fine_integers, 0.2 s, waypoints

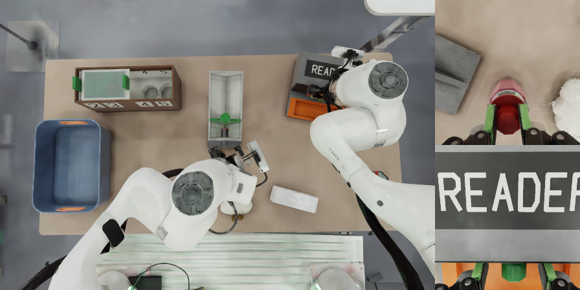R 672 -329 51, 19 -4 -98, -21 -98 0, 50. L 450 -26 103, 11 -22 -97, -89 -45 0, 23. Camera 457 -1 845, 8 1 -100, -2 -100 -1
67161,-32867,5101,30861,-3243,3101,4954,45002,-2645,10314,25489,-15750,3089,2257

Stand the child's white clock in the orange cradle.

66191,-32426,8145,30854,-3215,3255,5002,45236,-1659,13622,25327,-15994,3164,4
